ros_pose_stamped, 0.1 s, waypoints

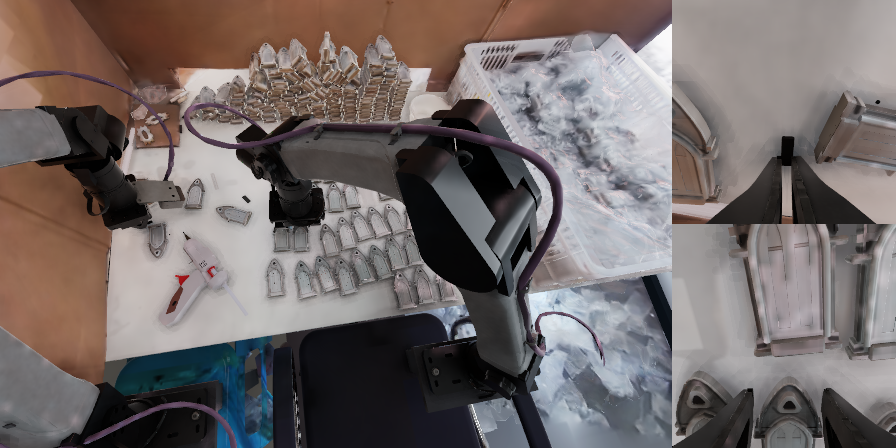R 314 8 15, -1 -1 -100, -5 -100 1, 35. L 356 338 14, -7 17 -98, -92 -38 1, 5. Camera 72 -1 548, 40 -12 -91, -15 -99 6
right_pose: {position: {x: 0.3140, y: 0.0083, z: 0.0149}, orientation: {x: 1.000, y: -0.024, z: -0.006, w: 0.005}}
right_gripper: {position: 0.0351}
left_pose: {position: {x: 0.3560, y: 0.3384, z: 0.0138}, orientation: {x: -0.827, y: 0.554, z: 0.077, w: 0.048}}
left_gripper: {position: 0.0047}

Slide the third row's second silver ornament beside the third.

right_pose: {position: {x: 0.3147, y: 0.0079, z: 0.0143}, orientation: {x: 1.000, y: -0.025, z: -0.005, w: 0.004}}
right_gripper: {position: 0.0344}
left_pose: {position: {x: 0.3554, y: 0.3376, z: 0.0330}, orientation: {x: -0.826, y: 0.556, z: 0.081, w: 0.050}}
left_gripper: {position: 0.0000}
